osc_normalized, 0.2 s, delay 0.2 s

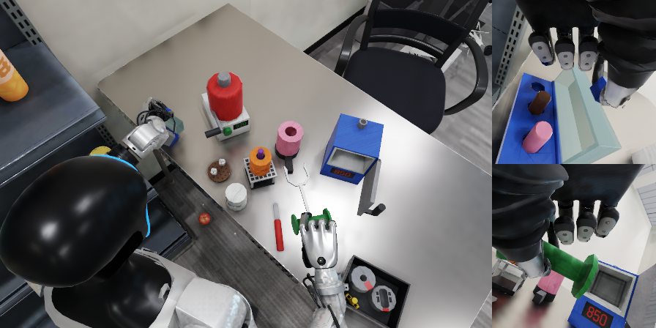R 235 -265 94, 65 34 -68, -61 -32 -73, 20, tips 13 -88 135, 13 -122 134, 15 -88 86, 26 -92 78, 38 -100 70. L 451 171 58, 66 -43 -62, 48 87 -10, 18, tips 7 87 129, 7 122 128, 11 95 81, 26 99 78, 41 102 69. Camera 1 -184 781, 43 13 -89, 28 -96 0

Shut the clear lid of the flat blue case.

[0.000, 0.000, 0.000, 0.000, 0.000, 0.000, 1.00, 0.000, 0.000, 0.000, 0.000, 0.000, 0.000, 0.000, 0.000, 0.000, 0.000, 0.000, 0.000, 0.000, 0.000, 0.000, -0.041, 0.019, 0.009, -0.094, -0.216, 0.004, 0.79, 0.000, 0.000, 0.000, 0.000, 0.000, 0.000, 0.000, 0.000, 0.000, 0.000, 0.000, 0.000, 0.000, 0.000, 0.000]
